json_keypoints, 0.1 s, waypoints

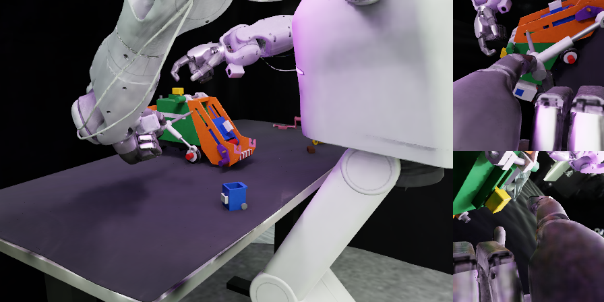R 540 -14 225, -8 79 -60, -100 -4 9, 44, tips -43 -68 202, -39 -120 200, -18 -75 99, 1 -78 91, 19 -87 80. L 421 226 140, -15 -99 0, 43 -6 -90, 14, tips -40 84 194, -39 106 194, -17 75 101, 3 76 93, 21 82 84. Camera -227 922 338, 54 -80 -26, -83 -56 0
{"right": {"points": [550.5, -109.1, 297.5, 572.1, -12.5, 222.6, 508.7, -15.1, 228.1], "thumb": [-43.0, -68.0, 201.6], "index": [-39.2, -119.9, 200.0], "middle": [-17.5, -74.8, 99.2], "ring": [1.1, -78.5, 90.6], "little": [19.3, -86.8, 80.1]}, "left": {"points": [438.9, 344.3, 140.5, 428.4, 224.5, 125.2, 413.8, 226.7, 155.4], "thumb": [-40.0, 84.3, 193.6], "index": [-39.0, 105.5, 193.6], "middle": [-16.6, 74.7, 100.7], "ring": [2.8, 75.5, 92.7], "little": [20.6, 82.5, 84.1]}}

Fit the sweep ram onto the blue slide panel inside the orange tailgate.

{"right": {"points": [553.8, -102.3, 300.2, 580.9, -12.2, 218.5, 513.9, -15.2, 220.5], "thumb": [-42.7, -68.7, 201.5], "index": [-38.9, -119.1, 199.8]}, "left": {"points": [442.2, 350.5, 140.3, 427.6, 232.5, 121.5, 417.8, 232.6, 138.9], "thumb": [-40.0, 84.2, 193.6], "index": [-39.0, 105.6, 193.7]}}
